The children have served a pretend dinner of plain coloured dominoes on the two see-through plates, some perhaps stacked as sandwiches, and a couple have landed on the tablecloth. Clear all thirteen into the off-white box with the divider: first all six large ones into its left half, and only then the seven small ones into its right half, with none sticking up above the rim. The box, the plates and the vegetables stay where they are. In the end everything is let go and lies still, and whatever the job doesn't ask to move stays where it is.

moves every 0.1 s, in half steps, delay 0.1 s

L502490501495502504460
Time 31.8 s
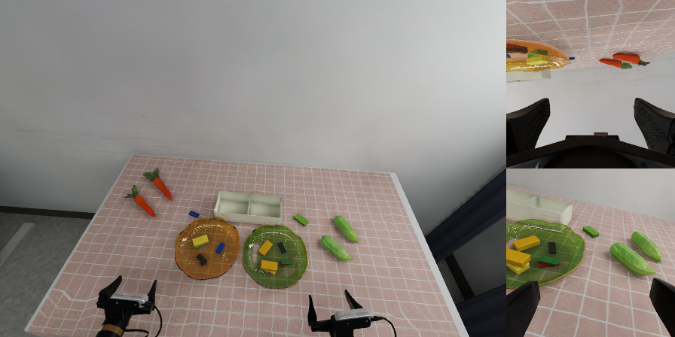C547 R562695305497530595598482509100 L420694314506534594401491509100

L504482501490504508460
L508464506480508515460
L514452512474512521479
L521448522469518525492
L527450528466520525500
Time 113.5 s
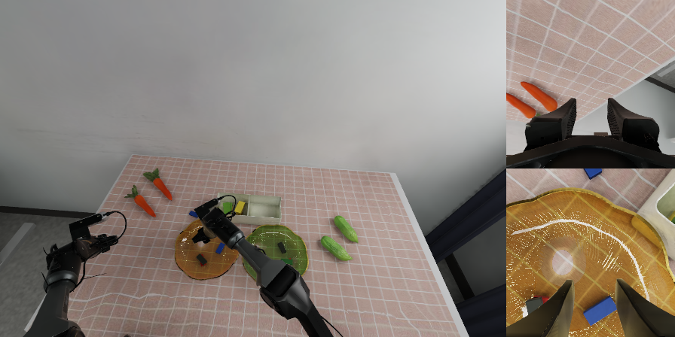C547 R465713357484595526578496563036 L379693342477583551410502456036

R478522429486480495500
R482516442488484497500
R485508458491488499500
R489504463493492500500
R492506466494494498500
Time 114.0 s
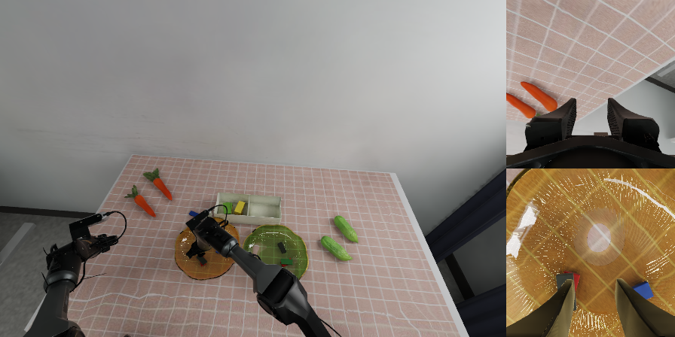C547 R462716349485597520572497569036 L379693342477583551410502456036

R492506466494494498500
R490504469494494498500
R492502473494496498500
R494502474494496498500
R494504474493496500500
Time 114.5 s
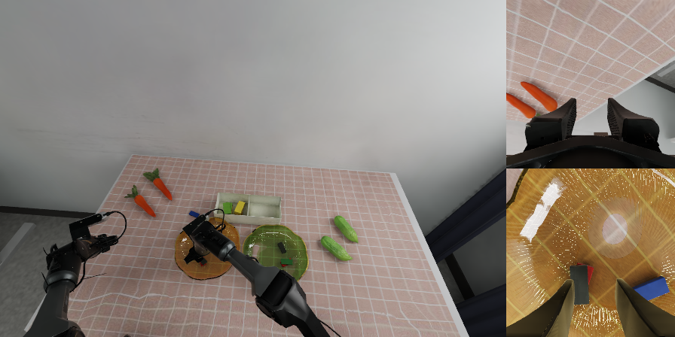C547 R461717344486597517570497571036 L379693342477583551410502456036

R493504476494496501500
R496502481496496499500
R497502483
R497500486
R498500489
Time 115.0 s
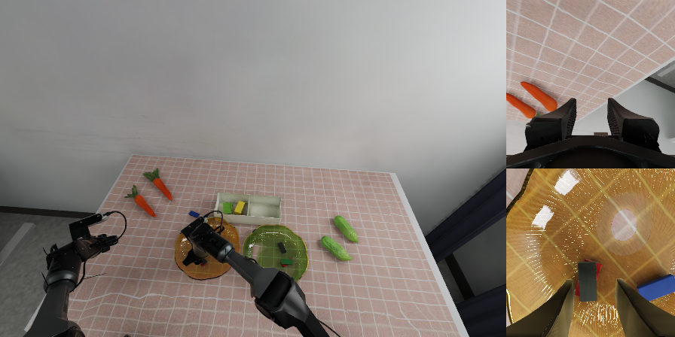C547 R460718343486598516569498572036 L379693342477583551410502456036

R500500490
R500500490
R500500490
R500500493
R501498496
R501496498
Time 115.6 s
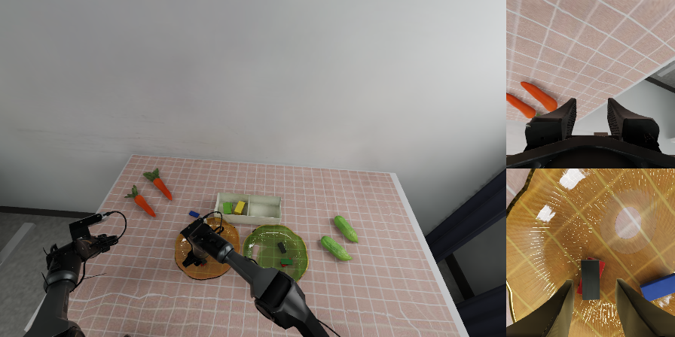C547 R460718342486598515569499573036 L379693342477583551410502456036

hold
hold
hold
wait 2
R499512502496500502500
R496518502495498504500
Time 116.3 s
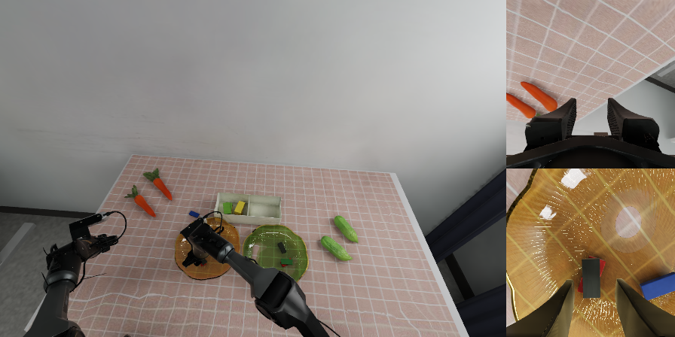C547 R460718341486598515569499573036 L379693342477583551410502456036

R495522504494498505500
R495522507
R498524511
R500528510
R500532510
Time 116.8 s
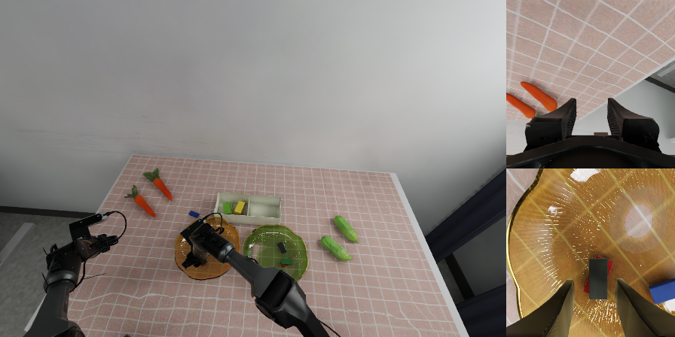C547 R459719340484598511567503574036 L379693342477583551410502456036

R500530510
R498522511
R499516509
R500512510
R500512510
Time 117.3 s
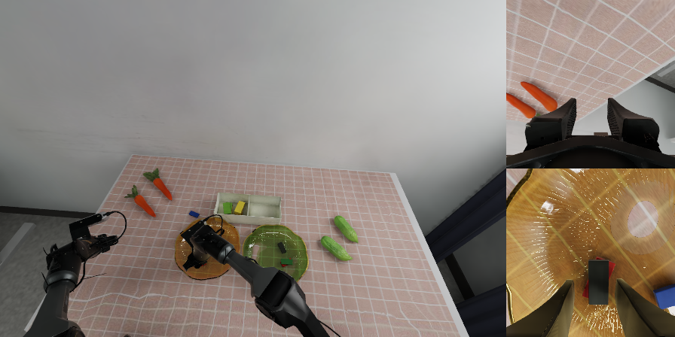C547 R459722340484598511567503574036 L379693342477583551410502456036

R500512510
R499510509
R499508504500500500476
R499504502500500500476
R499498502500500500488
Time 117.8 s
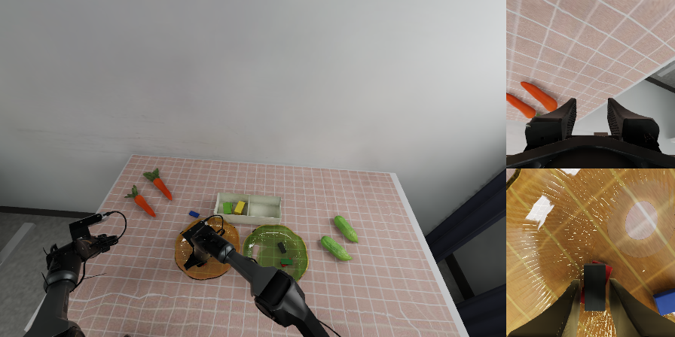C547 R459724341484598511568503574018 L379693342477583551410502456036

R499496502500500500494
R499496502500500500494
R499496502500500500494
R500496500500500500504
hold
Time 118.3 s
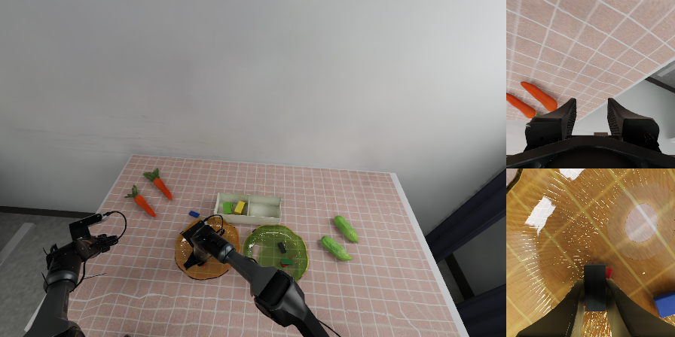C547 R459723342483598512568503574018 L379693342477583551410502456036

hold
hold
hold
hold
R500478500502500501490
R500460500502502504490
